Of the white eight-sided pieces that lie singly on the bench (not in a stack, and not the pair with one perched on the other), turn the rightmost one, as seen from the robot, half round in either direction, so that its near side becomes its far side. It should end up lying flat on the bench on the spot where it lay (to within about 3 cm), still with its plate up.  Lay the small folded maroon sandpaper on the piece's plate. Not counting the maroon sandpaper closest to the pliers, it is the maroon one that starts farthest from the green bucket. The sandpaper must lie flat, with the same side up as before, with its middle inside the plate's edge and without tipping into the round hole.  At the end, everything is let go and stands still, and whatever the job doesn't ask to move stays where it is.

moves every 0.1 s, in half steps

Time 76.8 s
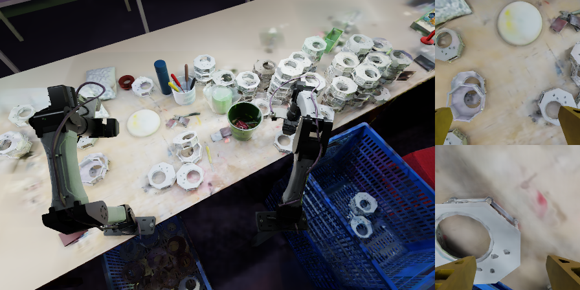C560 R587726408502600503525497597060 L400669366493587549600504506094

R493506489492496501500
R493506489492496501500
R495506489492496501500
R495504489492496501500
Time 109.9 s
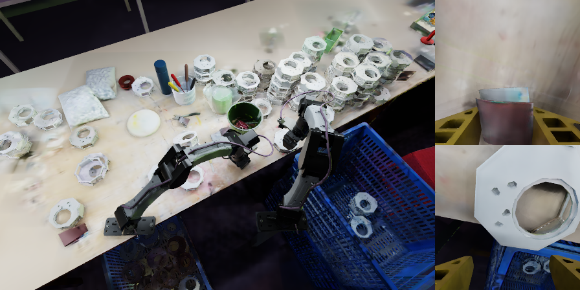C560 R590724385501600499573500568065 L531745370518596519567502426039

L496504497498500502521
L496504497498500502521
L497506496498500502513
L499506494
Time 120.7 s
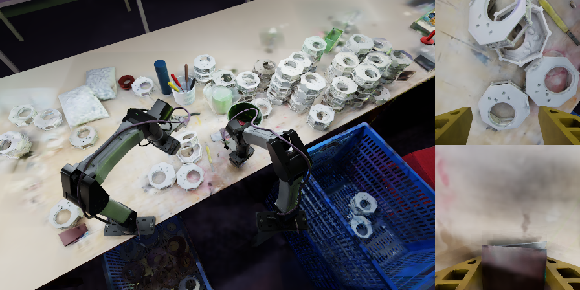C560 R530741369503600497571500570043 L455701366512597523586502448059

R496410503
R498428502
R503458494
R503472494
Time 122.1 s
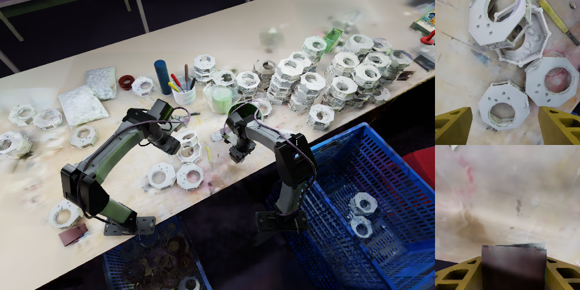C560 R530730369502600498571500570043 L455701366512597523586502448059

R507408505
R524372513
R543360514
R568396507495500495500
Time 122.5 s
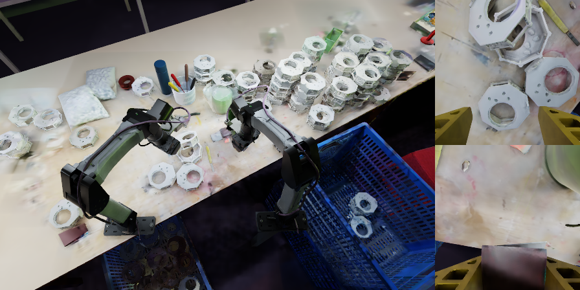C560 R532710375499600504573498568043 L455701366512597523586502448059

R580434503489500492500
R582460503487500492500
R557478499489498494500
R555494509493498495500
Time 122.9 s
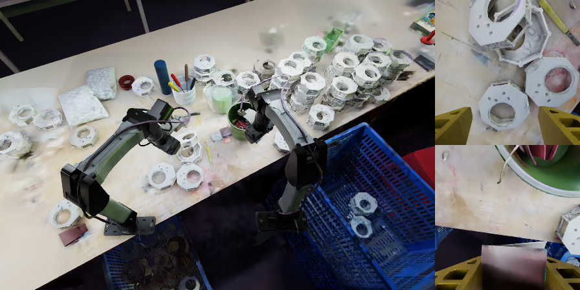C560 R544702378500600502576499565043 L455701366512597523586502448059

R560512516492498497500
R575520528492498497500
R559520526494498497500
R553532529494496497500
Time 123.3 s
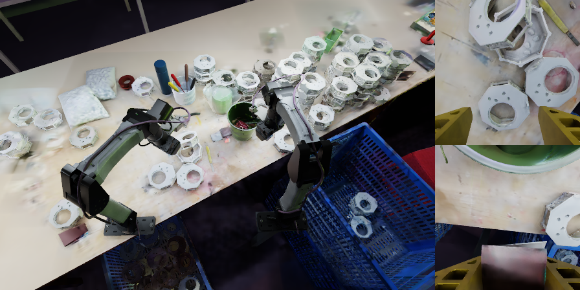C560 R555702381501600500579499562043 L455701366512597523586502448059

R550544531494496497500
R563554539496500497500
R552550535
R548558533498498500500
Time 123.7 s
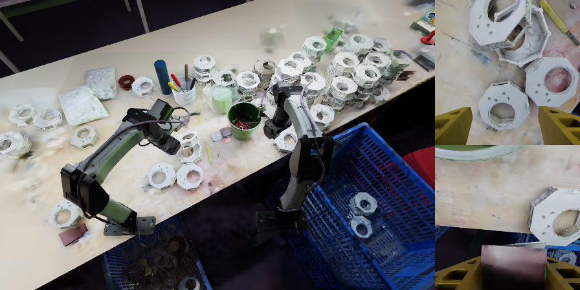C560 R564706385501600500580499559043 L455701366512597523586502448059

R546570530496498499500
R554584533494500499500
R545574528
R537578527496498499500
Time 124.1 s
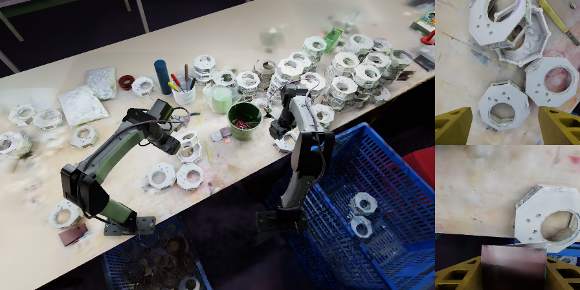C560 R572713389501600499582500557043 L455701366512597523586502448059

R531578524498498500500
R531582522
R530580518496500499500
R522564515
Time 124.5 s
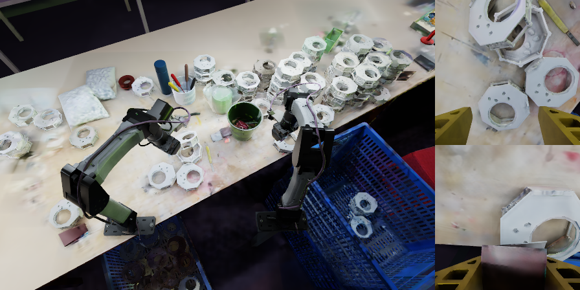C560 R577721391501600499583500556043 L455701366512597523586502448059

R513558512
R507554507
R506556503
R504556501
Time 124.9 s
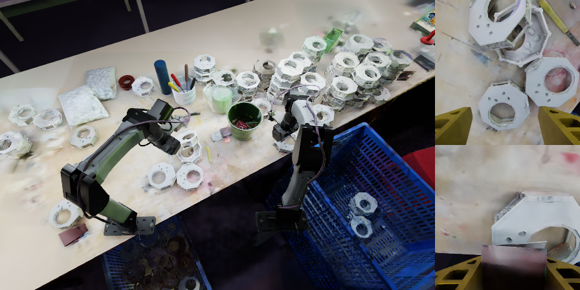C560 R578725393501600500583499556043 L455701366512597523586502448059

R506552501
R506550499
R506550499
R504550497
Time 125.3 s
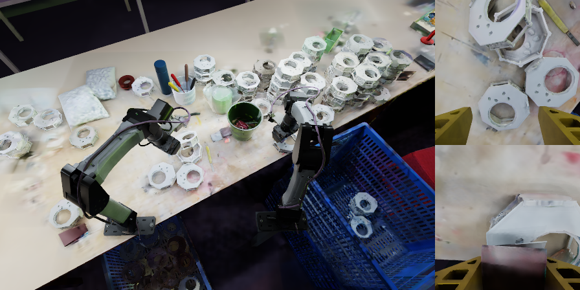C560 R579728394501600500583499556043 L455701366512597523586502448059

R503546496494498499500
R503540494494498499500
R503534494494498499500
R501532494494498499500
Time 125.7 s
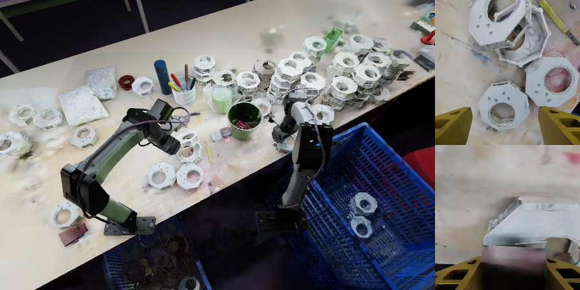C560 R579729394501600501583499556043 L455701366512597523586502448059

R501532492494498499500
R501532492494498499500
R501528492494498499500
R503518496
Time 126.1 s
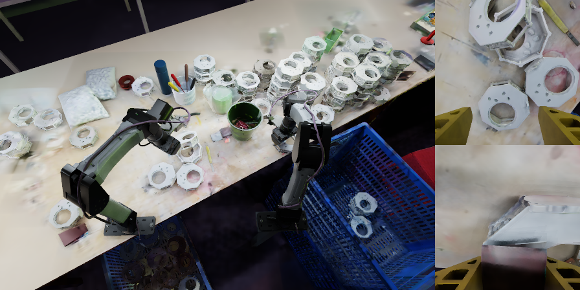C560 R579733393501600498582500557043 L455701366512597523586502448059

R502506500
hold
hold
R502500500500500500517
